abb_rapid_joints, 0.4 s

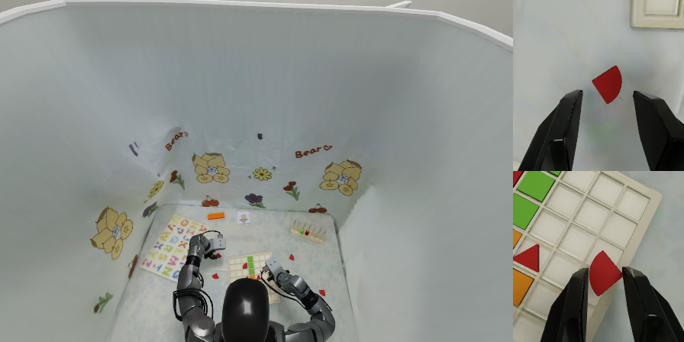R joints -35 -37 24 -24 55 71 -15, 277 -89 38, 51 30 -81, 59 -81 6, 24. L joints -69 43 -47 55 2 7 -74, 349 185 29, 5 -33 -94, -99 -16 1, 37. Camera -47 -3 1096, 66 1 -75, 3 -100 2
T_ROB_R: MoveAbsJ [-34.9,-37.4,24.5,-23.7,54.8,71.3,-15.0], vmax, fine, tool0;
T_ROB_R: g_MoveTo 23.7;
T_ROB_L: MoveAbsJ [-69.3,42.8,-46.6,54.9,2.4,6.5,-74.2], vmax, fine, tool0;
T_ROB_L: g_MoveTo 37.3;

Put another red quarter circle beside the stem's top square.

T_ROB_R: MoveAbsJ [-44.2,-38.1,36.4,-19.3,48.1,65.4,-3.2], vmax, fine, tool0;
T_ROB_R: g_MoveTo 18.3;
T_ROB_L: MoveAbsJ [-69.2,40.4,-46.8,55.8,2.8,9.3,-71.7], vmax, fine, tool0;
T_ROB_L: g_MoveTo 37.9;
